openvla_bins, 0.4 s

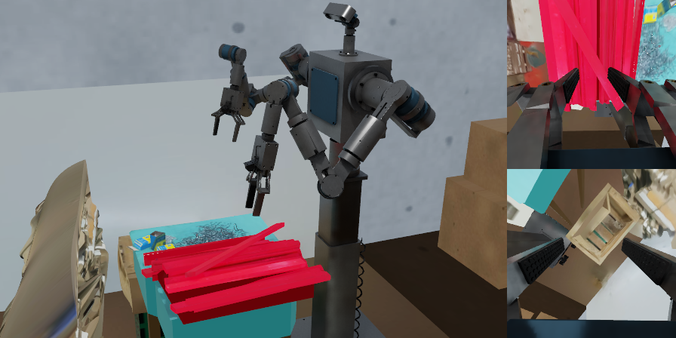R -124 -125 2338, -21 95 23, -83 -30 48, 93. L -2 117 1645, -19 94 27, -35 -32 88, 51. Camera 908, 0 -94 -34

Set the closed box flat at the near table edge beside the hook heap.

128 128 128 128 128 128 254 78 85 141 116 114 153 144
